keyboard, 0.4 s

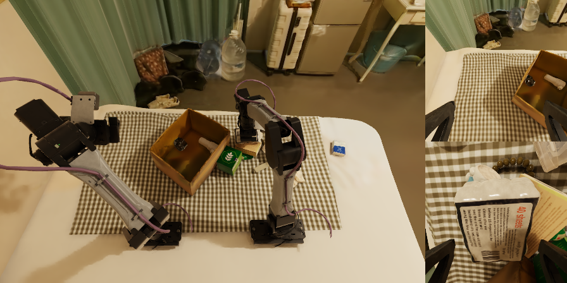R 141 833 608, 11 97 22, -2 22 -98, 87. L -328 494 399, -4 59 81, 100 6 1, 90. Camera 935, -2 83 56, 100 2 0

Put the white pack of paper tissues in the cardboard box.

R> d1 f12 w3
